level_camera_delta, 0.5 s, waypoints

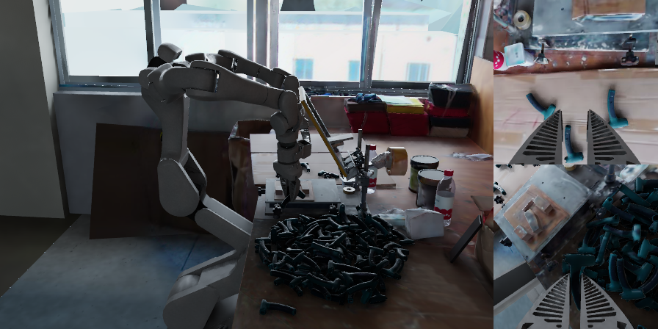R 157 690 1559, 9 94 33, 65 20 -73, 17. L 263 715 2120, 18 98 -11, -98 18 1, 44. Base. Camera 809, 0 34 94, 100 0 0

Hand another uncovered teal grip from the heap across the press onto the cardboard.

R511486528517492490484 L471506450476505504501 B500500500
